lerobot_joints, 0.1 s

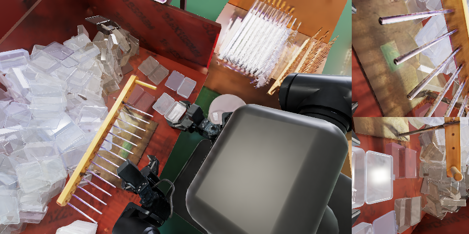R joints 39 -20 24 -126 -12 12 -35, 310 -155 36, 91 -6 -41, -6 -100 0, 86. L joints -4 55 -50 -141 78 30 66, 298 108 76, 65 -16 -74, -24 -97 1, 106. Camera 171 38 798, 15 -22 -96, -83 -55 0
{"right_j1.pos": 39.3, "right_j2.pos": -20.0, "right_j3.pos": 23.7, "right_j4.pos": -126.3, "right_j5.pos": -11.8, "right_j6.pos": 11.9, "right_j7.pos": -35.0, "right_grip.pos": 80, "left_j1.pos": -3.8, "left_j2.pos": 54.7, "left_j3.pos": -49.6, "left_j4.pos": -141.1, "left_j5.pos": 77.9, "left_j6.pos": 30.4, "left_j7.pos": 66.0, "left_grip.pos": 99}

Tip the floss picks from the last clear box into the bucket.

{"right_j1.pos": 39.7, "right_j2.pos": -20.4, "right_j3.pos": 23.7, "right_j4.pos": -127.3, "right_j5.pos": -11.9, "right_j6.pos": 12.3, "right_j7.pos": -35.2, "right_grip.pos": 68, "left_j1.pos": -3.8, "left_j2.pos": 54.7, "left_j3.pos": -49.6, "left_j4.pos": -141.1, "left_j5.pos": 77.9, "left_j6.pos": 30.4, "left_j7.pos": 66.0, "left_grip.pos": 100}
